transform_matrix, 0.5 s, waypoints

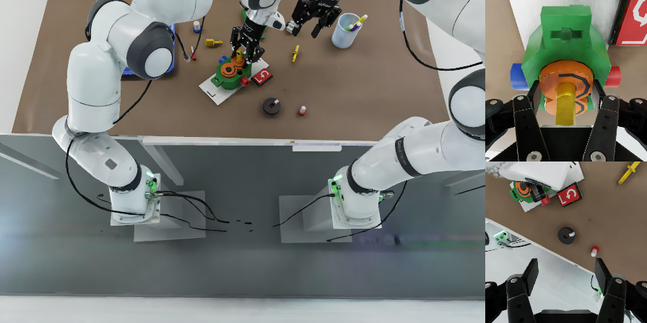R 367 -174 264, -26 33 -91, 25 -88 -39, 71. L 411 22 73, -33 36 -87, -74 -67 0, 58. Camera -281 14 1001, 31 -1 -95, 1 -100 1
right matrix: 0.933 0.250 -0.260 0.367 0.329 -0.885 0.330 -0.174 -0.148 -0.393 -0.907 0.264; gripper: 0.071
left matrix: 0.588 -0.739 -0.329 0.411 -0.645 -0.674 0.360 0.022 -0.488 0.001 -0.873 0.073; gripper: 0.058

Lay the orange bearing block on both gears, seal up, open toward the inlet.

right matrix: 0.933 0.249 -0.260 0.367 0.329 -0.885 0.331 -0.174 -0.148 -0.394 -0.907 0.264; gripper: 0.072
left matrix: 0.588 -0.738 -0.329 0.410 -0.645 -0.674 0.360 0.022 -0.488 0.001 -0.873 0.073; gripper: 0.073
